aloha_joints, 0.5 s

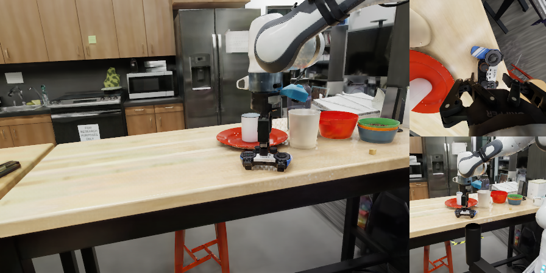R joints -9 -4 19 -125 2 122 -31, 513 99 51, -1 1 -100, -63 78 2, 80. Camera 29 623 305, 80 -54 -28, -57 -82 -6
[-0.150, -0.066, 0.326, -2.177, 0.041, 2.129, -0.533, 0.90]

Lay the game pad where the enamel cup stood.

[-0.147, -0.043, 0.329, -2.206, 0.014, 2.179, -0.523, 0.91]
